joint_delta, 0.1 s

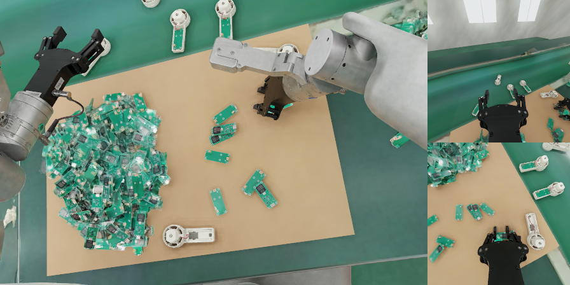R joints 48 43 -83 -83 30 21 31, 413 -70 17, 15 55 -82, 98 -19 5, 26. L joints 21 13 1 -119 -13 23 -2, 458 210 199, 95 -16 -29, -15 -99 3, 71. Camera 147 -198 701, 24 29 -93, 8 -96 -28

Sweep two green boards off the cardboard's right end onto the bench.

R547512464587436351642499
